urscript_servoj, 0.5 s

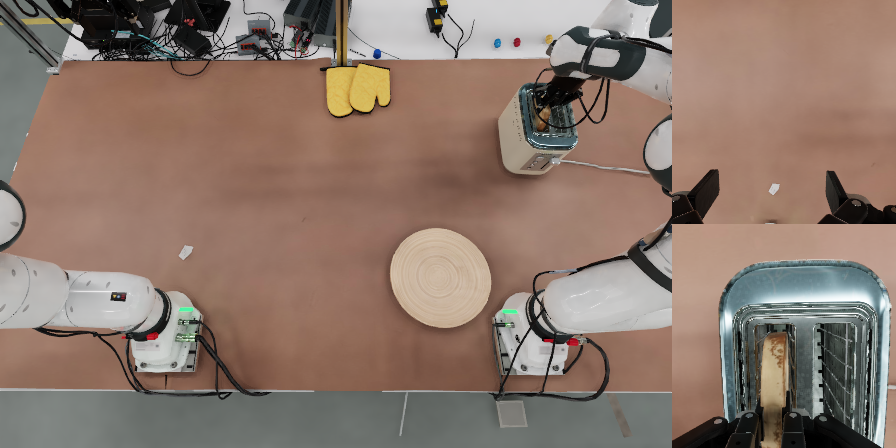R joints 2 14 -11 -114 4 128 -7, 594 -600 192, 0 0 -100, -5 -100 0, 16. L joints -2 -5 -3 -88 0 84 -7, 520 482 530, 1 0 -100, 2 -100 0, 89. Camera -89 12 1047, 34 2 -94, 1 -100 -2
servoj([0.0400, 0.2523, -0.1870, -1.9868, 0.0759, 2.2391, -0.1177]) # right
rq_move(209) # right
servoj([-0.0420, -0.0807, -0.0608, -1.5282, 0.0066, 1.4640, -0.1165]) # left
rq_move(1) # left

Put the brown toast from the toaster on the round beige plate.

servoj([0.0425, 0.1759, -0.1911, -1.9090, 0.0517, 2.0861, -0.0995]) # right
rq_move(210) # right
